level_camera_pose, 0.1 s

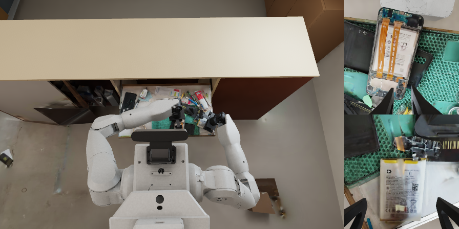R 240 1359 402, -33 93 14, 41 0 91, 84. L 32 1323 402, 2 98 -19, -99 0 -14, 21. Camera 1404, 0 95 32, 100 0 0
R560840351467593514541500591084 L508831351502598481401500486021

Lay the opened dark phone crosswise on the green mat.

L511829349502598483400501493022
